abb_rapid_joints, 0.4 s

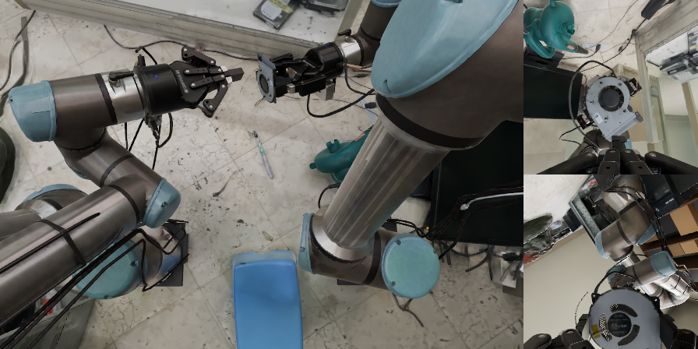R joints 77 -60 105 -28 -40 -160, 365 -17 414, -43 88 19, -71 -46 53, 73. L joints 53 -105 151 -201 -116 -346, 346 42 484, 39 -84 -38, 91 41 4, 0. Camera 82 -4 956, 17 0 -99, 0 -100 0
T_ROB_R: MoveAbsJ [77.4,-60.1,104.8,-27.6,-39.8,-160.2], vmax, fine, tool0;
T_ROB_R: g_MoveTo 73.4;
T_ROB_L: MoveAbsJ [53.1,-105.3,151.4,-201.3,-115.6,-346.5], vmax, fine, tool0;
T_ROB_L: g_MoveTo 0.0;

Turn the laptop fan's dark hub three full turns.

T_ROB_R: MoveAbsJ [76.8,-57.9,103.7,-16.3,-40.7,-167.9], vmax, fine, tool0;
T_ROB_R: g_MoveTo 33.7;
T_ROB_L: MoveAbsJ [53.0,-97.8,151.3,-211.6,-117.8,-348.3], vmax, fine, tool0;
